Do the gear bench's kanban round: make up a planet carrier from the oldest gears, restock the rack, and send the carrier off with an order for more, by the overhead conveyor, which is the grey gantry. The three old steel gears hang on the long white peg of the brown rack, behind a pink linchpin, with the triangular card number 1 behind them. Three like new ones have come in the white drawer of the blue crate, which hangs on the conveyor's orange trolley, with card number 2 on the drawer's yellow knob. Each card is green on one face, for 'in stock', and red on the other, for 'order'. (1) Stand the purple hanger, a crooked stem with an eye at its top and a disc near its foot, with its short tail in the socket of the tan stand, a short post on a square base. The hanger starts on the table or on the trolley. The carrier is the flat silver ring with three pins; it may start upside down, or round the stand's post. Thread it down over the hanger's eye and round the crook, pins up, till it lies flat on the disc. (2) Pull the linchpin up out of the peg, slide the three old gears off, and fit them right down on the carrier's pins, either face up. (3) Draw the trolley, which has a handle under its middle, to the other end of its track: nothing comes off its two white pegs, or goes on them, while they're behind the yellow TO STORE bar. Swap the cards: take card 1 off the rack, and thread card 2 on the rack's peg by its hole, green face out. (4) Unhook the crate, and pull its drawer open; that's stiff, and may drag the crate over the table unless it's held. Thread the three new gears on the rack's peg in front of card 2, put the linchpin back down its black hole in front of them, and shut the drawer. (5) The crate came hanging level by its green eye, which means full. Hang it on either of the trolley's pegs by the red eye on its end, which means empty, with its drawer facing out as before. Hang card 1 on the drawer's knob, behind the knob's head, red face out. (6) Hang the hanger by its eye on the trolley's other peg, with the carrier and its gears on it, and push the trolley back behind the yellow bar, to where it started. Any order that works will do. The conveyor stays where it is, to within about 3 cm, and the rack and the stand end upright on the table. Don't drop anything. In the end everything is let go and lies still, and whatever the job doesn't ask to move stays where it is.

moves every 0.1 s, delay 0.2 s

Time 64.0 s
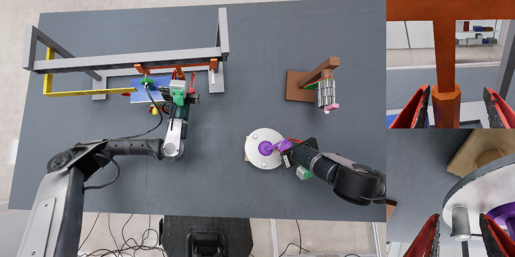C581 R564650259478588541409497459035 L484630313511506599599503488051

R511486497501507501500
R505494500
R501497500
R500498500
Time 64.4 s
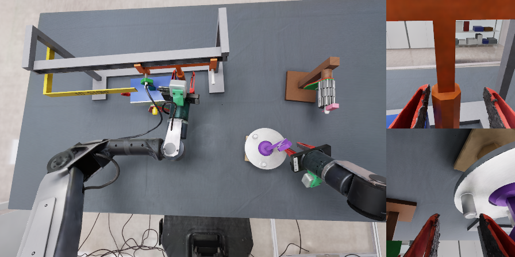C581 R568645257481588544404494471035 L484630313511506599599503488051

R500498500
R500498500
hold
R506494507503503499500
R522483524511513497500
R540466542521522496500
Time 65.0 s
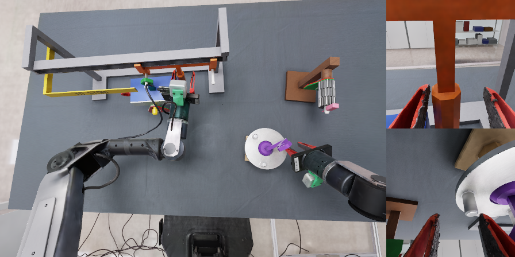C581 R569644257482588545404494473035 L484630313511506599599503488051

R549452547526526497500
R548448540526525499500
R534460525519517500500
R515481510508507500500
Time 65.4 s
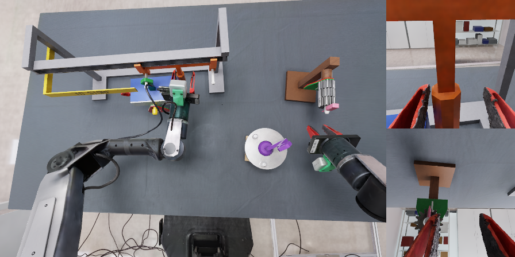C581 R586628274505569572400501507035 L484630313511506599599503488051

R504495503
hold
hold
hold
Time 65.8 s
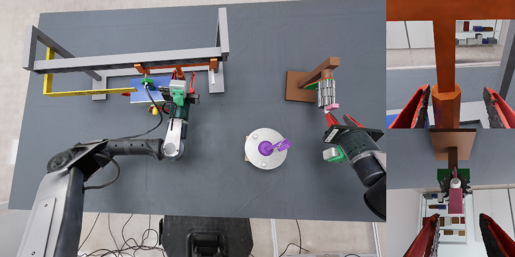C581 R590624276510564577401500513035 L484630313511506599599503488051

R502504508502500499500
R505513521505500499500
R505520523505500498500
R500518510
R496511500
